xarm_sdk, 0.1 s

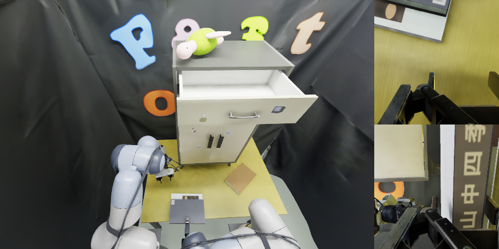R 143 42 58, 100 -6 -6, -6 0 -100, 64. L 405 205 137, -37 -8 -92, -21 98 0, 74. Camera -55 67 1309, 68 -4 -73, -6 -100 1
right.set_servo_cartesian([143.4, 42.1, 58.0, -93.2, -0.2, -93.7])
right.set_gripper_position(617)
left.set_servo_cartesian([405.4, 205.0, 136.9, -179.9, -22.3, -168.2])
left.set_gripper_position(718)

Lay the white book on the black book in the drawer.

right.set_servo_cartesian([144.2, 43.1, 56.0, -92.9, -0.2, -93.6])
right.set_gripper_position(620)
left.set_servo_cartesian([404.6, 204.6, 136.3, -179.9, -22.0, -168.3])
left.set_gripper_position(712)
